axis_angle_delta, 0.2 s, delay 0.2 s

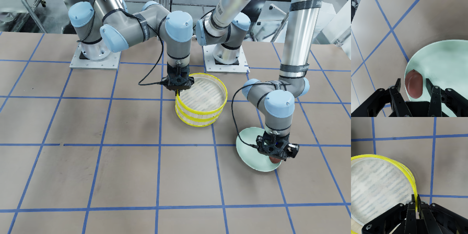R 358 70 119, 0 6 -100, 0 -100 -6, 8. L 609 475 39, 26 40 -88, -47 -75 -48, 64. Camera 815 16 708, -50 6 -87, 2 100 6

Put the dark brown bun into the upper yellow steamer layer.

right position: -0.1 0.1 -0.1; rotation: -1.00 0.05 0.01 1.6; gripper: 0.0
left position: 0.0 0.1 -0.3; rotation: -0.75 0.63 -0.22 0.1; gripper: 3.7
